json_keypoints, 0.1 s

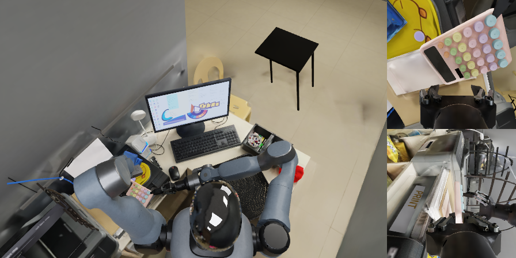R 213 275 254, -25 95 -17, -4 17 99, 15. L 174 432 246, -20 27 -94, -82 -58 0, 76. Camera -118 44 1400, 52 3 -85, 5 -100 -1
{"right": {"points": [243.8, 160.3, 274.9, 214.0, 271.6, 236.8, 212.6, 277.5, 271.7]}, "left": {"points": [197.4, 398.9, 358.7, 134.3, 403.8, 245.9, 212.8, 459.6, 245.6]}}

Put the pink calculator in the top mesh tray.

{"right": {"points": [242.3, 160.6, 276.7, 212.1, 273.3, 246.8, 211.3, 276.5, 266.5]}, "left": {"points": [197.2, 398.5, 358.5, 134.3, 403.6, 245.7, 212.8, 459.4, 245.5]}}
